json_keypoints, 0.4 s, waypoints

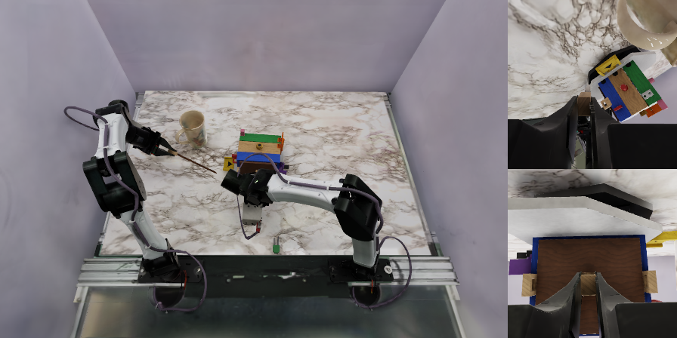R 286 26 96, 51 -3 -86, 7 100 0, 14. L 373 325 137, 23 -46 -86, 77 -45 45, 12. Camera -162 46 951, 50 -1 -87, -1 -100 1
{"right": {"points": [225.1, 29.8, 199.2, 284.9, 8.8, 95.9, 287.4, 42.7, 96.0]}, "left": {"points": [345.5, 380.7, 239.7, 385.5, 318.0, 144.2, 361.1, 332.3, 129.8]}}

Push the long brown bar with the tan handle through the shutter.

{"right": {"points": [225.1, 29.9, 199.4, 285.4, 15.8, 96.1, 286.9, 35.7, 96.1]}, "left": {"points": [331.6, 385.3, 205.4, 345.7, 309.2, 113.1, 326.7, 313.5, 108.8]}}
